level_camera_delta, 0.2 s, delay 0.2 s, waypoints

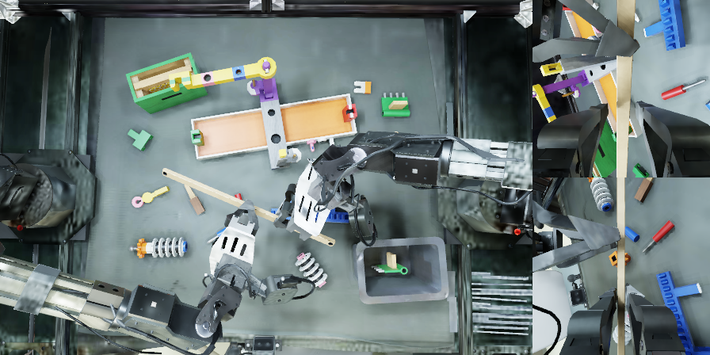R 21 593 -34, -48 73 -48, 29 65 70, 8. L -38 582 -20, 27 71 65, -27 71 -66, 26. Camera 717, 0 100 7, 100 0 0

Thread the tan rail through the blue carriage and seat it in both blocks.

R501500501499500500492 L484449463500501500501
